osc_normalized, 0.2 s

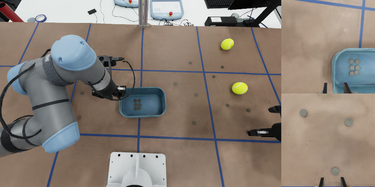R 234 -567 43, 0 0 -100, -1 -100 0, 35. L 371 106 139, 1 -10 -100, 7 -99 10, 35. Camera 199 -14 647, 36 1 -93, 3 -100 0

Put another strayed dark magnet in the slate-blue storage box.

[0.002, 0.004, 0.002, 0.000, 0.000, 0.000, 0.19, 0.000, 0.000, 0.000, 0.000, 0.000, 0.000, 0.19]
